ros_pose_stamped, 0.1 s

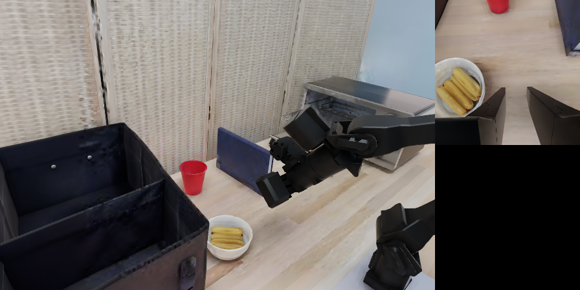R 250 79 126, 64 7 -77, 3 -100 -6, 19. Camera -84 541 513, 68 -59 -45, -64 -77 5
pose: {position: {x: 0.2496, y: 0.0789, z: 0.1263}, orientation: {x: -0.940, y: -0.005, z: -0.339, w: 0.035}}
gripper: {position: 0.0192}

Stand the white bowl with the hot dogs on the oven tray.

pose: {position: {x: 0.2499, y: 0.1187, z: 0.1174}, orientation: {x: -0.947, y: 0.024, z: -0.310, w: 0.084}}
gripper: {position: 0.0208}
